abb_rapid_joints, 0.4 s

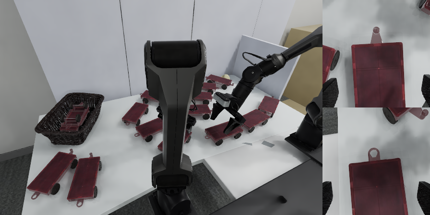R joints 48 96 -46 38 29 -66, 177 -10 89, -1 48 -88, 99 -13 -8, 93. L joints -22 86 -39 -24 37 59, 230 154 97, 10 -32 -94, -87 -48 7, 93. Camera -229 435 569, 74 -33 -58, -41 -91 0
T_ROB_R: MoveAbsJ [47.6,95.8,-45.9,38.0,28.6,-66.2], vmax, fine, tool0;
T_ROB_R: g_MoveTo 93.2;
T_ROB_L: MoveAbsJ [-22.2,86.0,-39.1,-24.3,36.6,59.2], vmax, fine, tool0;
T_ROB_L: g_MoveTo 93.2;

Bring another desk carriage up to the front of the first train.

T_ROB_R: MoveAbsJ [50.2,96.9,-47.6,40.2,26.9,-71.5], vmax, fine, tool0;
T_ROB_R: g_MoveTo 93.5;
T_ROB_L: MoveAbsJ [-18.7,85.1,-37.8,-23.1,39.2,60.8], vmax, fine, tool0;
T_ROB_L: g_MoveTo 93.9;
